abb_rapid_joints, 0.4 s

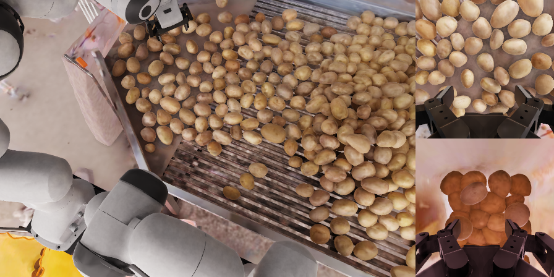R joints 87 67 2 -129 -16 183 131, -32 9 -265, -6 -24 -97, -95 -27 12, 65. L joints 20 15 -26 -121 11 144 74, 608 239 183, 16 -2 -99, -73 67 -13, 85. Camera 34 -153 995, 32 15 -93, 42 -91 0
T_ROB_R: MoveAbsJ [86.9,67.3,1.8,-129.4,-15.9,183.1,131.3], vmax, fine, tool0;
T_ROB_R: g_MoveTo 65.2;
T_ROB_L: MoveAbsJ [20.0,15.3,-26.5,-121.4,11.0,143.7,73.6], vmax, fine, tool0;
T_ROB_L: g_MoveTo 85.0;

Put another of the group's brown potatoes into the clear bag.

T_ROB_R: MoveAbsJ [85.5,57.5,2.5,-137.1,-16.3,180.8,131.1], vmax, fine, tool0;
T_ROB_R: g_MoveTo 53.3;
